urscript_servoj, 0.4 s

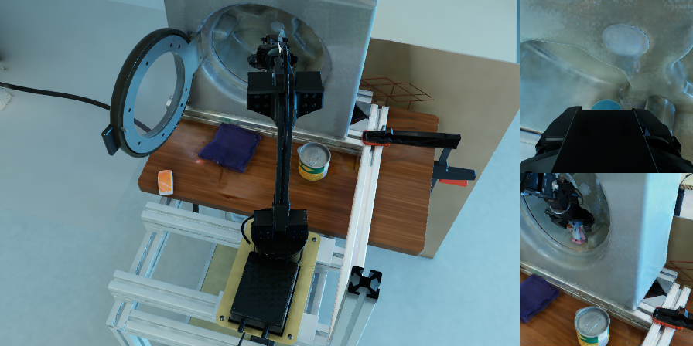R joints 17 8 24 1 18 -1, 378 118 152, 60 20 -78, 29 -96 -1, 49. Camera -451 -95 966, 55 16 -82, 27 -96 0
servoj([0.3000, 0.1427, 0.4216, 0.0202, 0.3093, -0.0171])
rq_move(4)

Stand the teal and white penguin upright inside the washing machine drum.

servoj([0.3120, -0.0615, 0.5349, 0.0180, 0.3971, -0.0141])
rq_move(1)
